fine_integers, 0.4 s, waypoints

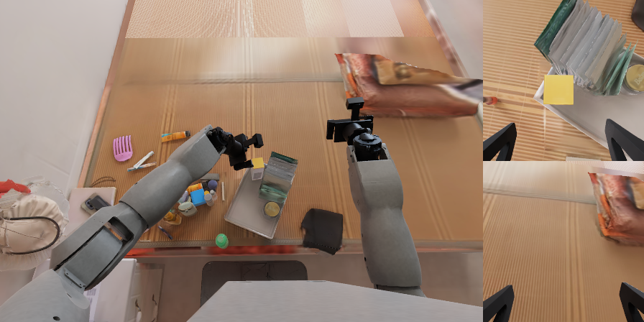R 610 -289 390, 81 -9 -58, 0 -99 15, 89. L 545 32 251, 10 -53 -84, -99 -16 -2, 78. Base. Camera 161 61 1077, 40 0 -91, -1 -100 0
61034,-28939,38962,26750,1058,13641,8948,54547,3229,25054,20642,-17682,6273,7791,0,0,0

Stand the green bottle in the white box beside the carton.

61032,-28925,38955,26782,1047,13621,8948,40440,9160,24694,21146,-16400,7110,7896,5,-1,3
